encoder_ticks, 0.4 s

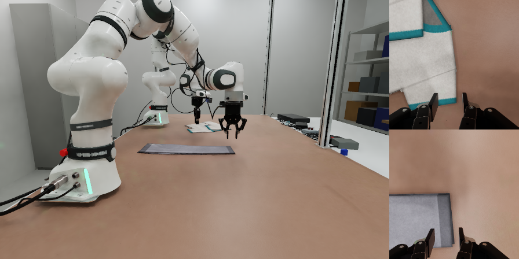R joints 67 35 -27 -105 22 135 -63, 477 -94 76, 1 0 -100, 100 2 1, 40. L joints -68 -4 31 -162 6 159 -51, 290 305 74, -1 0 -100, 16 -99 0, 39. Camera 331 -1159 340, -4 98 -21, 100 4 0
2811,2448,1739,858,2296,3586,1335,40,1273,2006,2403,206,2116,3854,1464,39

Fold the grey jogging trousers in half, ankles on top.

2814,2442,1738,848,2295,3590,1336,40,1272,2013,2403,208,2113,3856,1462,40
